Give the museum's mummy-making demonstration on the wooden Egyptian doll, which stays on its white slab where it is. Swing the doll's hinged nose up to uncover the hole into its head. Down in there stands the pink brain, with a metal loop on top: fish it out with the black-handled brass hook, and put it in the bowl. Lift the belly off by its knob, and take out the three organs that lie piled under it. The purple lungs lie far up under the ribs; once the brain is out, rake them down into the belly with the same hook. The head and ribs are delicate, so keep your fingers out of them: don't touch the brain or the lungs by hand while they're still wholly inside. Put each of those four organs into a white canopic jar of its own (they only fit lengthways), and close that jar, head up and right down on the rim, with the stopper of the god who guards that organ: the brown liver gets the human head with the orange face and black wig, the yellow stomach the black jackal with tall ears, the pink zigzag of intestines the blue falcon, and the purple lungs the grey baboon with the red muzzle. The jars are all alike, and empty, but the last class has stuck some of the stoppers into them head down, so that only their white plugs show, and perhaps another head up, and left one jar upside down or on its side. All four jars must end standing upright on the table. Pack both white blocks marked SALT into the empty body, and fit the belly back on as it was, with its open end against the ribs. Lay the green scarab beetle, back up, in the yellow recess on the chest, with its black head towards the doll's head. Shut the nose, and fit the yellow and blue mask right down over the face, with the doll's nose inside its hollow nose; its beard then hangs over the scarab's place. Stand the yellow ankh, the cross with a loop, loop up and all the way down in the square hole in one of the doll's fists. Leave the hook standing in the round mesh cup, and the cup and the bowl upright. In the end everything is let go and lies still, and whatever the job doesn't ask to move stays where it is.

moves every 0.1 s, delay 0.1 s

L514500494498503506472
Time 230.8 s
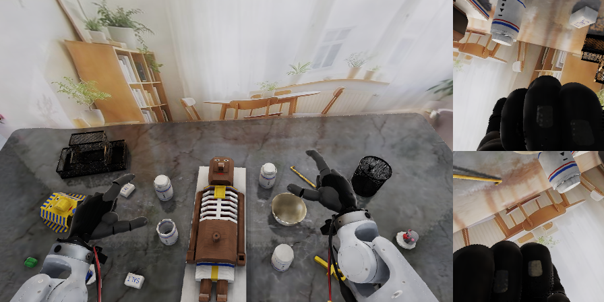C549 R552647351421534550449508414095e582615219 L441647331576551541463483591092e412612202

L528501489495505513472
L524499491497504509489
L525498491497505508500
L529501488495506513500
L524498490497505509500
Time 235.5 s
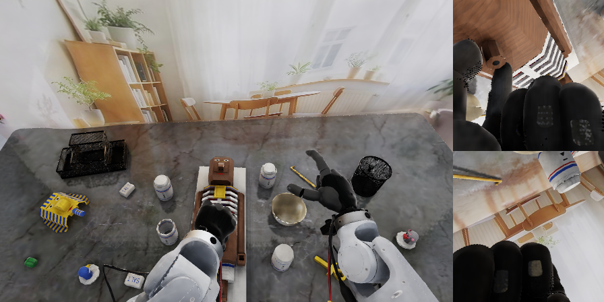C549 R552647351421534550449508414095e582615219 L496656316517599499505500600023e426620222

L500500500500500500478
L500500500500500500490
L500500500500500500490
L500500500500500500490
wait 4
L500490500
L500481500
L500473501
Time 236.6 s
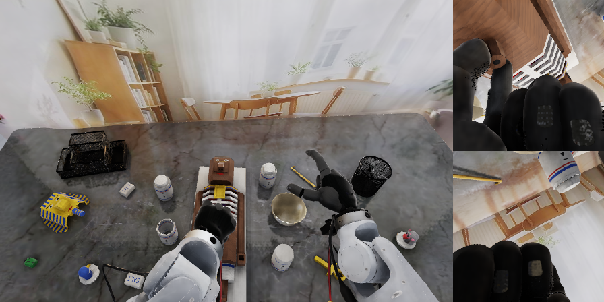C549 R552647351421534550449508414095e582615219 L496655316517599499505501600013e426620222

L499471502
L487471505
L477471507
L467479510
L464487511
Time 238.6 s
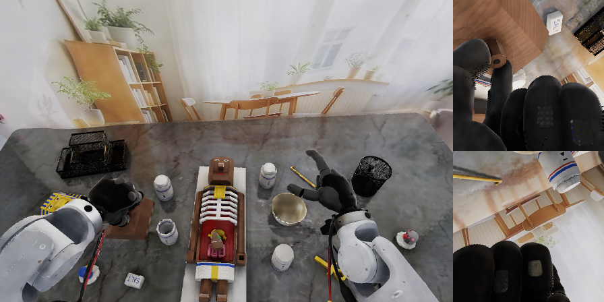C549 R552647351421534550449508414095e582615219 L439648328517598500505500600013e397606215

L481521503
L485517503
L490509502
L494508501
L496508502
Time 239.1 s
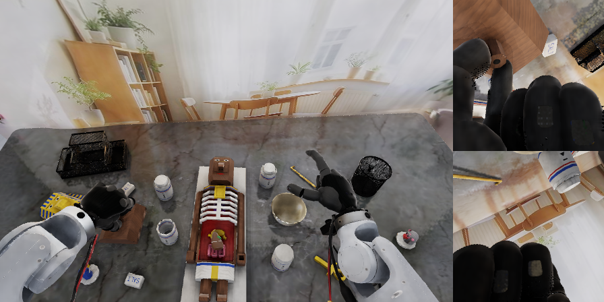C549 R552647351421534550449508414095e582615219 L432657329517599499505500600013e396605214

L496510501
L498508501
L498506501
L498506501
L498506502
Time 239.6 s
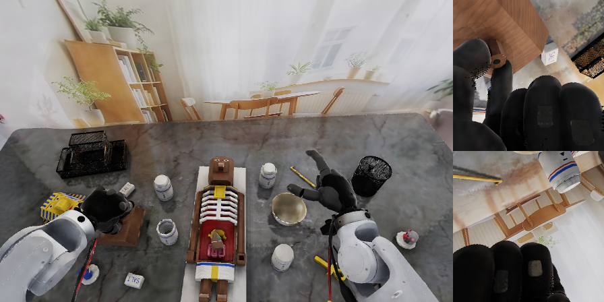C549 R552647351421534550449508414095e582615219 L431661329517599499505500600013e397605215

L499505502
L500502501
hold
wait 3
L501502502500500501491
L501505503500500502491
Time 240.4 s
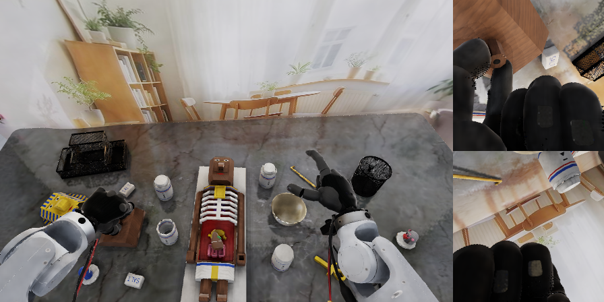C549 R552647351421534550449508414095e582615219 L430663329517599499505500600013e397606215

L500505503
L499505502
L499506501
L499507500
L500500500
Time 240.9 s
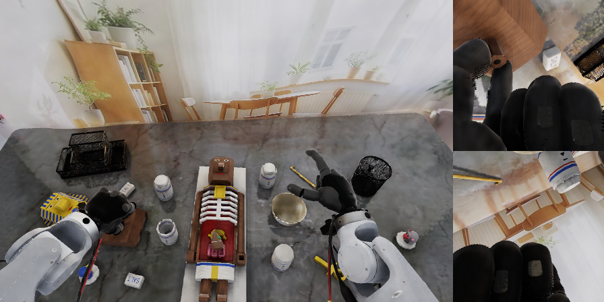C549 R552647351421534550449508414095e582615219 L431665330515599500505499600013e398607216

L500500500500500500491
hold
hold
hold
hold
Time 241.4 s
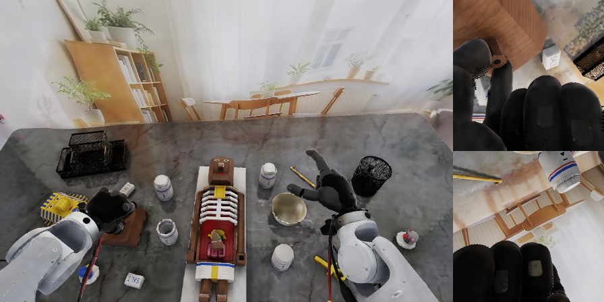C549 R552647351421534550449508414095e582615219 L431665331516599500505499600013e398607216

L500501500500500500523
L500501500500500500523
L499500499500500500516
L500500500
hold
hold
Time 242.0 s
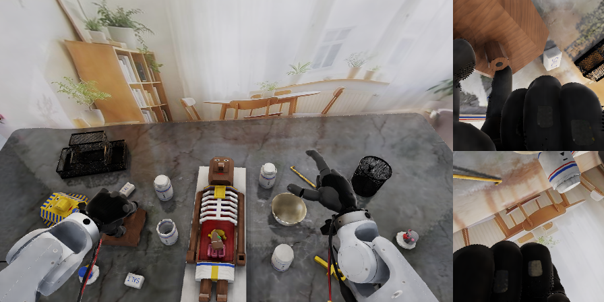C549 R552647351421534550449508414095e583615219 L431665330516599500505499600030e398607216

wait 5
R497501491498498493471 L500490500
R494503483495495487471 L499481500
R491503478494493484490 L498472501
R491503477495493484500 L498470501
R492502479496494486500 L497465502
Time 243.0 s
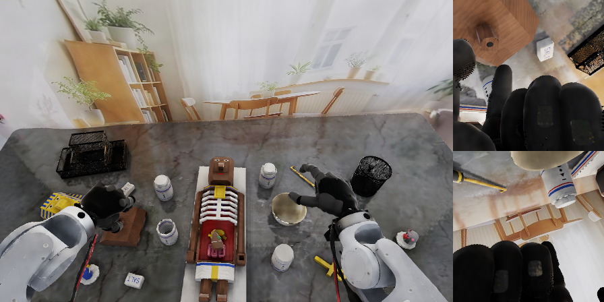C549 R550648345426551543456511411065e587612216 L431658331516599500505499600030e396605216

R493503480495495487500 L495463502
R494502485496496489500 L495468502
R493502486497495490500 L495468502
R493502485496495489500 L495465502
R494502485496496490500 L495464504
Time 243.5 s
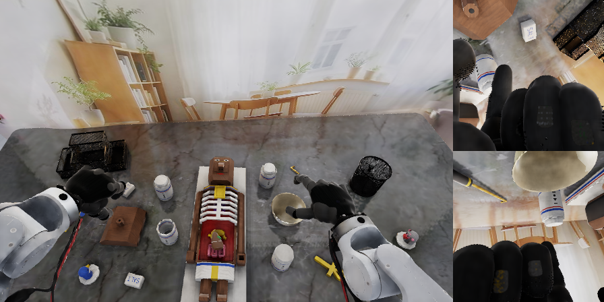C549 R547649337434567534465514407065e593608213 L429644331516599499505500600030e393602216

R493502482496495488500 L497478503
R492503479495494485500 L499492501
R490502478494493484500
R490502478495493484500
R490502478495493485500
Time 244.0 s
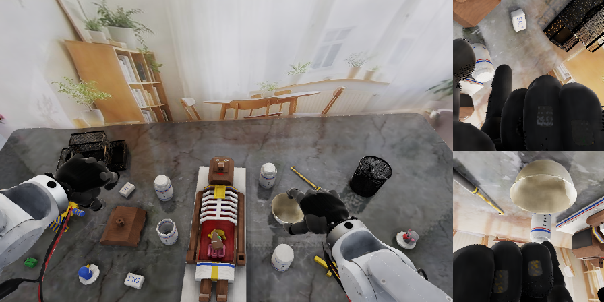C549 R544651327453586521478512403065e600603213 L428635332516599501505499600030e391601218

R489502478495494485500
R490501479495494484500
R489501479494493485500
R492500488497496492500
R493500490498496493500
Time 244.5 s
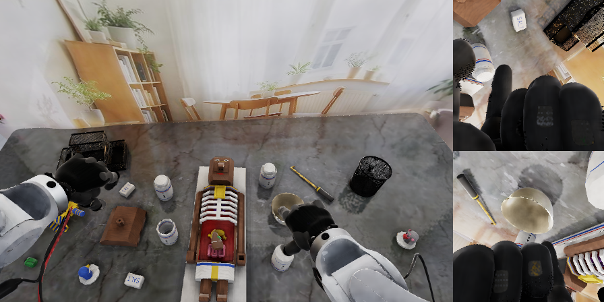C549 R540652317476597509491507401065e603600217 L428635332516599500505499600030e391600217

R495502487497496490500
R493501487497496490500
R494500493498497495500
R494499494498498496500
R496500493498498495500
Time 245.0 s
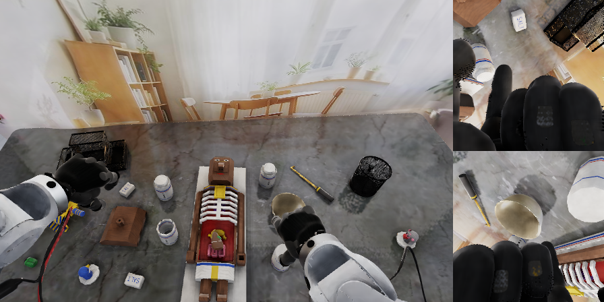C549 R539653312490599504497503400065e603601219 L428635332516599500505499600030e391600217

R494500493499497496500
R496500493499498496500
R496501493498498495500
R495501493498498495500
R496499496499498498500
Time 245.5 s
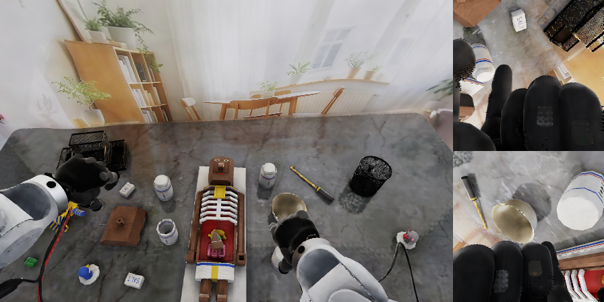C549 R538654308499600501500501400065e602602220 L428635332516599500505499600030e391600217

R497499499
hold
hold
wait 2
R502507501
R503513501501500499500
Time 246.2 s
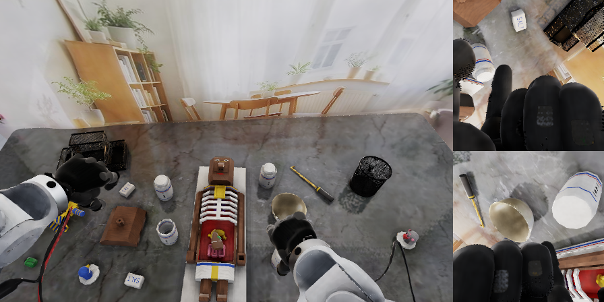C549 R537654308500600500502500400065e602602221 L428635332516599500505499600030e391600217

R504516500
R501514498499500500487
R500511498499500500487
R499509498
R499508499
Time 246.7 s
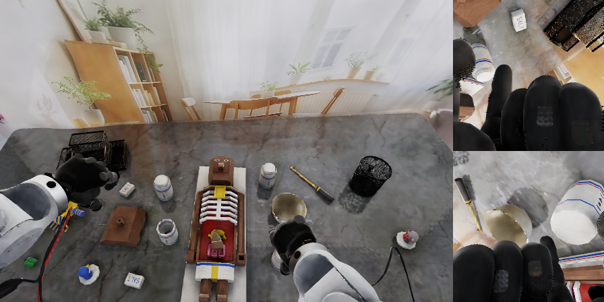C549 R538659308501600501502501400053e601602220 L428635332516599500505499600030e391600217

R499508499
R499508499
R499507498
R499504498
R499502499
